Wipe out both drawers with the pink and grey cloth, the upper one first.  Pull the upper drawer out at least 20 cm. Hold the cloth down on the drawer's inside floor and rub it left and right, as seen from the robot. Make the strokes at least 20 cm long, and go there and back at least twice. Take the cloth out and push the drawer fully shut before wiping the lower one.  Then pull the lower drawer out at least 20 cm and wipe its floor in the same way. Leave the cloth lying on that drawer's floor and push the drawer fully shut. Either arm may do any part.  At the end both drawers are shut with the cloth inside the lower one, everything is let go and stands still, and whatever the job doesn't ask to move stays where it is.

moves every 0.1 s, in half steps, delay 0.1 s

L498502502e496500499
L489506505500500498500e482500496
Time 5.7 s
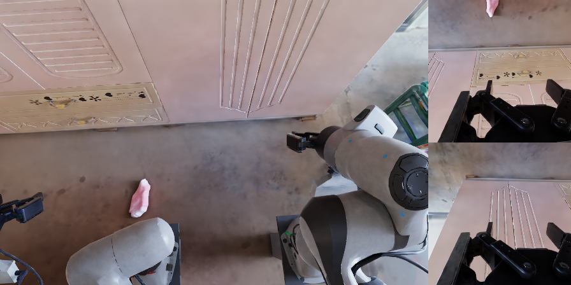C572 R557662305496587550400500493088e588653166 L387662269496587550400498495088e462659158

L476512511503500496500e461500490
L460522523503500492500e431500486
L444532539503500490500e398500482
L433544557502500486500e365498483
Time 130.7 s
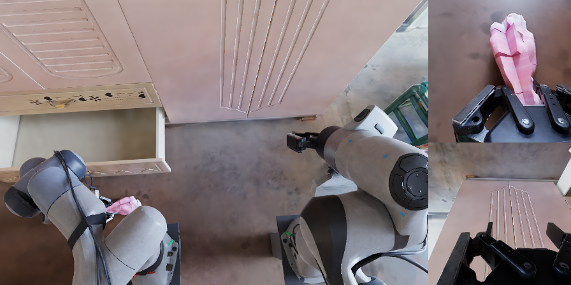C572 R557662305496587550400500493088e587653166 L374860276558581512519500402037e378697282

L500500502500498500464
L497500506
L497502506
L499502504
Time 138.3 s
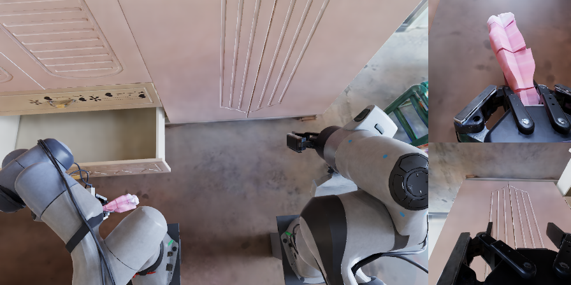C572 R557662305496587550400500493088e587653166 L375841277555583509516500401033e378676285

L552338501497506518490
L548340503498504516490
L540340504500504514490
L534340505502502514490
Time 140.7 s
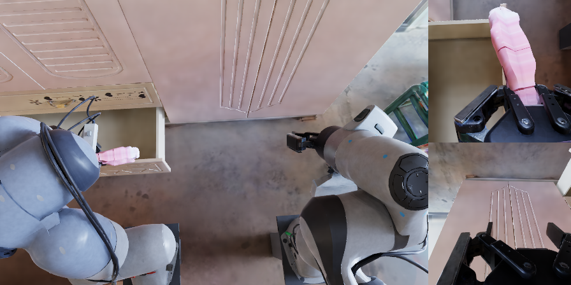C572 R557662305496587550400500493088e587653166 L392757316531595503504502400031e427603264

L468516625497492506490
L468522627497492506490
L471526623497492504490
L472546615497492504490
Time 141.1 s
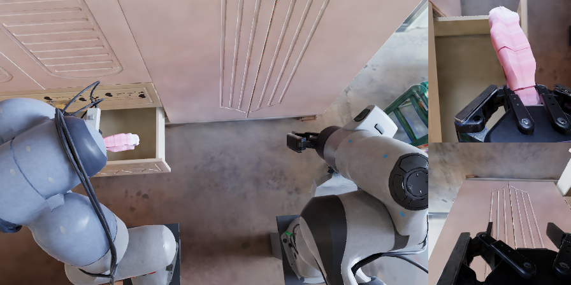C572 R557662305496587550400500493088e587653166 L391758329528596502504501400031e427607272

L473566605499492504490
L475578593499492504490
L475594575499492504490
L471604563499492504490
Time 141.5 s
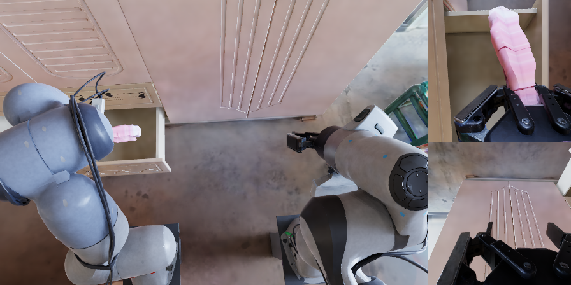C572 R557662305496587550400500493088e587653166 L391764340527596501504500400031e426613282

L471606550502492502490e461582577
L470610542504494503490e456584571
L470610538506496501490
L471608536506496501490
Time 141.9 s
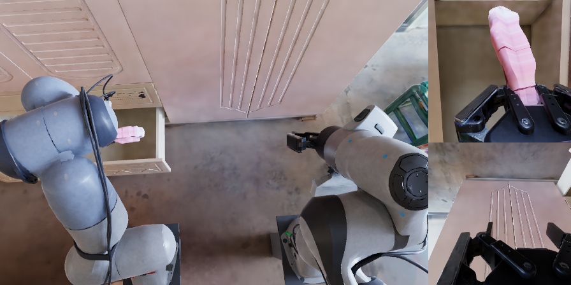C572 R557662305496587550400500493088e587653166 L391778343526597499506498400031e424623292

L473608537506496501490
L474610539506496501490
L476610539506496501490
L479612537506496501490
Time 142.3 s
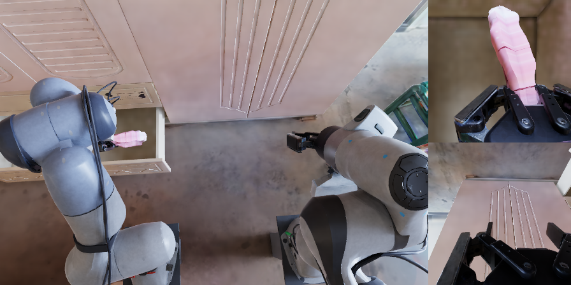C572 R557662305496587550400500493088e587653166 L390792343526597499506497400031e419632299

L479614537506496501490
L479610535508496501490
L479586535508496501490
L479576535508496501490
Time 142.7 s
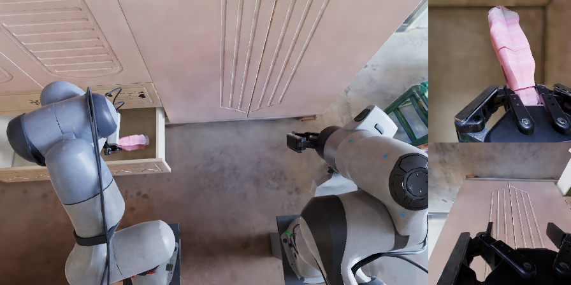C572 R557662305496587550400500493088e587653166 L390806343526597498505497400031e416643304

L479564535508496501490
L481558536508494501490
L481552534508494501490
L484548530508494501490
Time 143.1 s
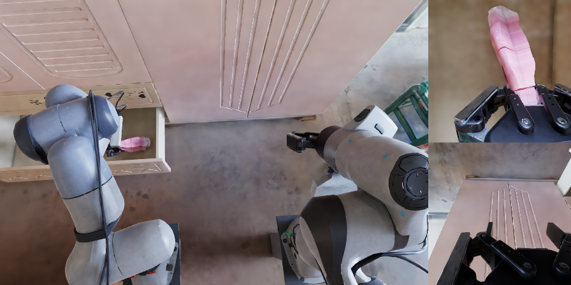C572 R557662305496587550400500493088e587653166 L389814343526597498505497400030e414650306

L484544530508496501490
L484542528508496501490
L484540528508496501490
L486540528506494501490
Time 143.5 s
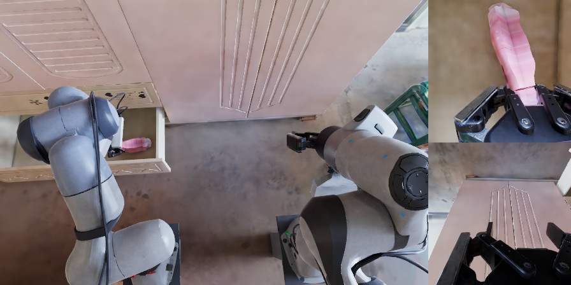C572 R557662305496587550400500493088e587653166 L389817344525597499505497400030e413654307

L486538526506494499490
L486534526506494499490
L488528525506494499490
L488524525506494499490
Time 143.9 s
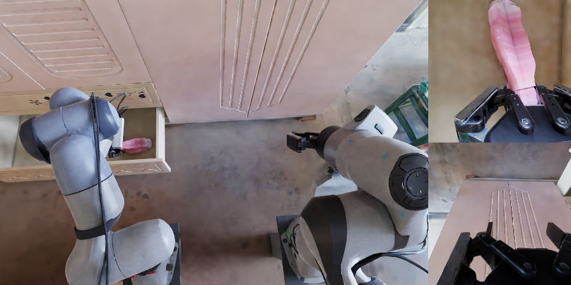C572 R557662305496587550400500493088e587653166 L388820344525597499505497400030e412656308

L489522523506494499490
L491520523506494501490
L491520523506494501490
L489518521506496501490
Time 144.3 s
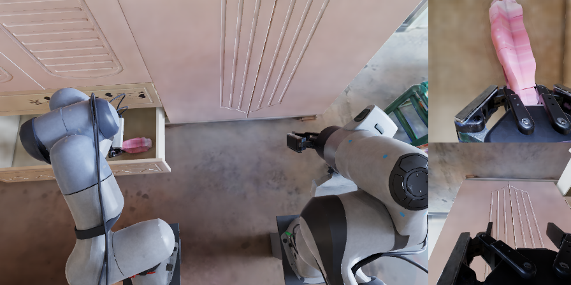C572 R557662305496587550400500493088e587653166 L388820345526597500506498400030e412657308

L492516515
L493508509
L495502505
hold
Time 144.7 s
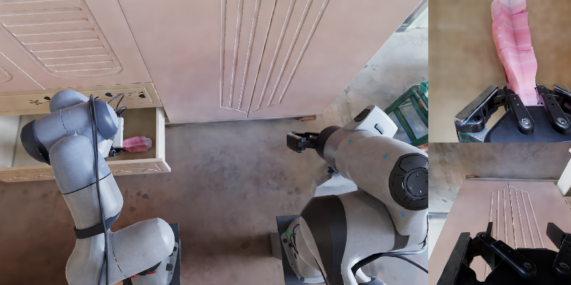C572 R557662305496587550400500493088e587653166 L387823347526597502508500400030e410659308

L500494500
L502494498
L502494498
L503494496
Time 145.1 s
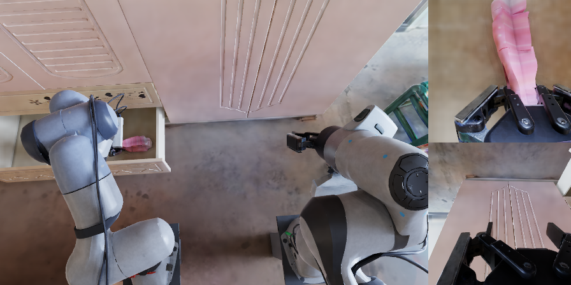C572 R557662305496587550400500493088e587653166 L387823348525597502508501400030e410660308

L503494496
L503494496
L503494496
L503494496
L503494496
L503494496
L503494496
L503494496
L503494496
L503496496
L501498496
hold
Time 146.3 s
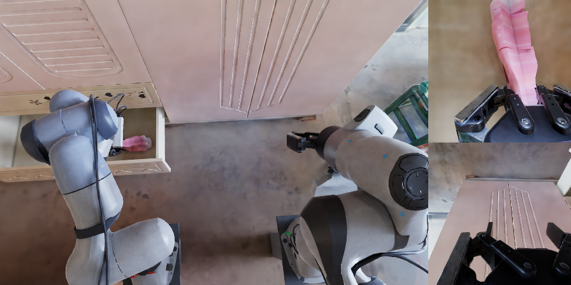C572 R557662305496587550400500493088e587653166 L387823347525597502507500400030e410659308

hold
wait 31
L470502500
L440504498
L417506498
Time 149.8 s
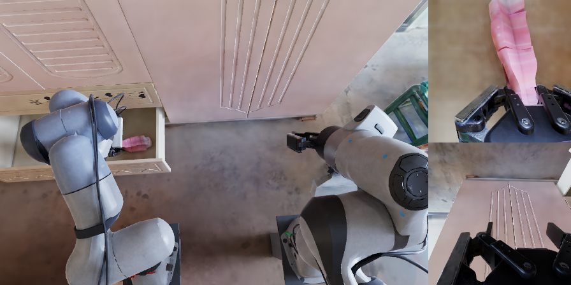C572 R557662305496587550400500493088e587653166 L385822347525597502508500400030e410659308

L405510503500500500490
L400516504
L400522504
L401524502498504500490
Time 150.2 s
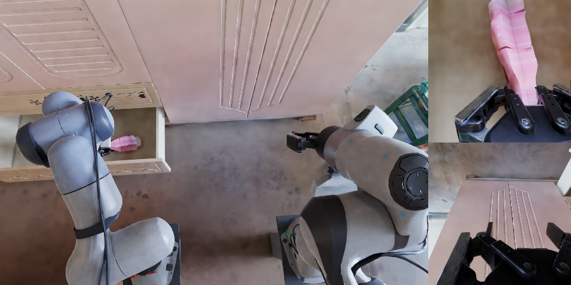C572 R557662305496587550400500493088e587653166 L372821346523597503509501400029e407661307

L399522500
L399522498
L398520496498504502490
L396520493
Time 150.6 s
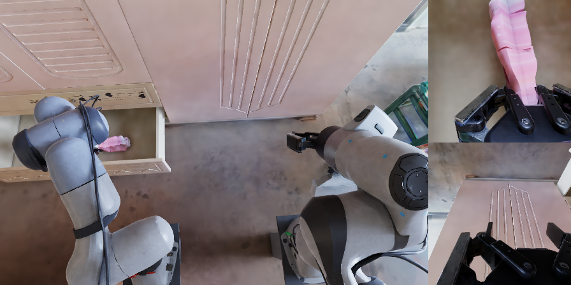C572 R557662305496587550400500493088e587653166 L358822347523597503509501400029e402666305

L398518492
L398518492
L394520489496502501490
L394520489
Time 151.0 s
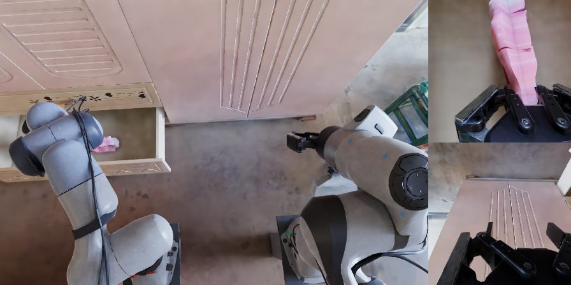C572 R557662305496587550400500493088e587653166 L344822346522597504508502400029e397671302

L394522489
L392522489495502503490
L392522489
L391522487495498503490
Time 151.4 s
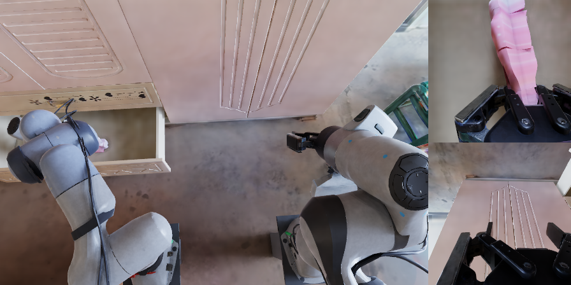C572 R557662305496587550400500493088e587653166 L330822345521598504507503400029e392678299

L391522485494498503490
L391522485494496503490
L448516483494496503490
L504512482493496505490
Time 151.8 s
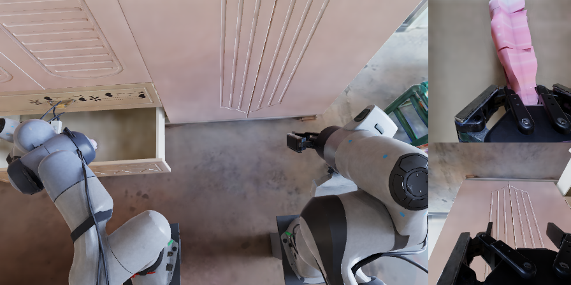C572 R557662305496587550400500493088e587653166 L317822345521598504506503400029e387686295

L553506479491496505490
L581494481493496505490
L602482476494496503490
L609474471494494501490
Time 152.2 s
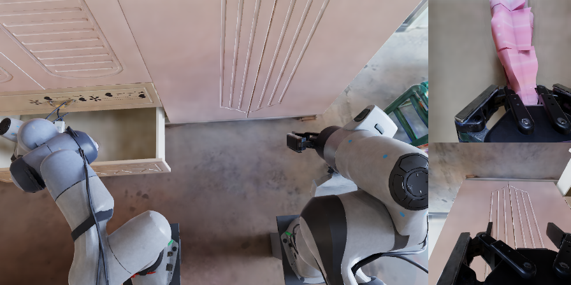C572 R557662305496587550400500493088e587653166 L321824345518598503505502400029e389685296

L613474472496494499490
L613478473
L608482477
L606486481500498502490e545432523
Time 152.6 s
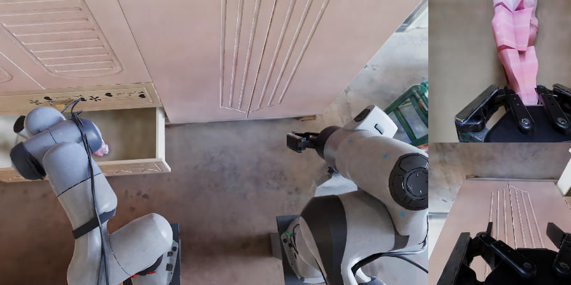C572 R557662305496587550400500493088e587653166 L336823345517599502506501400029e396675302

L605488485e547438523
L603488486
L605488487
L605488489498498502490
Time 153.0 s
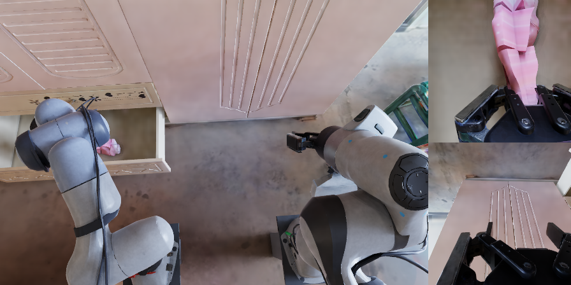C572 R557662305496587550400500493088e587653166 L350823345516599502507501400029e402668306

L599486488
L600486490
L602486492500498502490
L598486492
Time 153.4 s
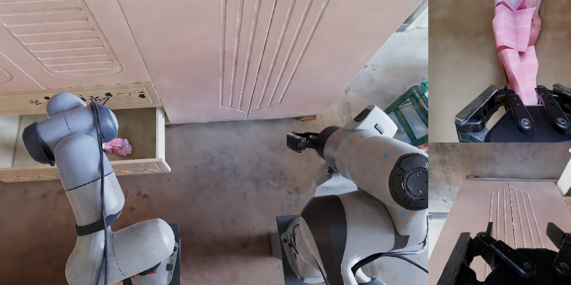C572 R557662305496587550400500493088e587653166 L364823346515599501506500400029e409664308

L600486492499496504490
L602486492
L600486494
L602486494
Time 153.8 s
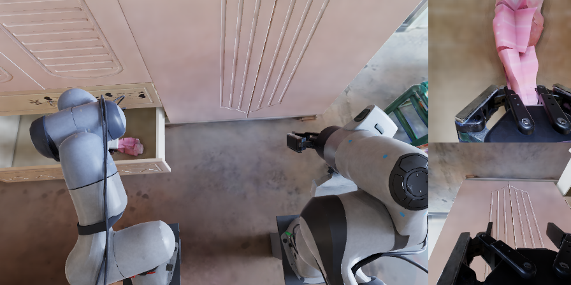C572 R557662305496587550400500493088e587653166 L378824347513599501505501400029e415661310

L602486496498494502490
L600486496497494504490
L541488496499494504490
L483492494499494504490
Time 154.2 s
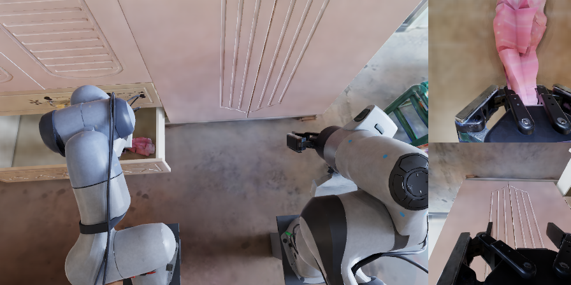C572 R557662305496587550400500493088e587653166 L392824348512599501504500400029e420660311

L438496493500492502490
L410500495500492502490
L401506502
L402514508
